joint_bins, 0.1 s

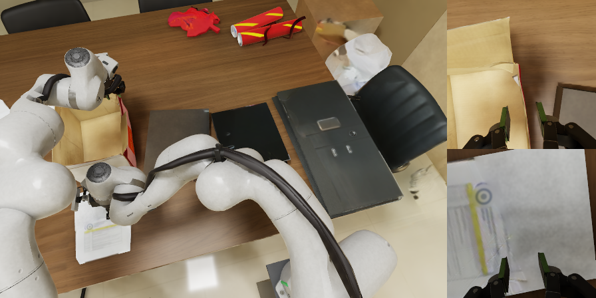R joints 23 72 40 -77 -48 145 -14, 431 325 31, 1 25 -97, 100 -1 0, 45. L joints 8 55 -20 -69 29 141 -23, 847 231 218, 37 3 -93, 7 -100 0, 41. Camera 53 -45 1070, 45 -11 -88, -24 -97 0

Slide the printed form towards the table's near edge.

129 130 129 131 128 127 125 132 128 128 128 128 128 127 128 118
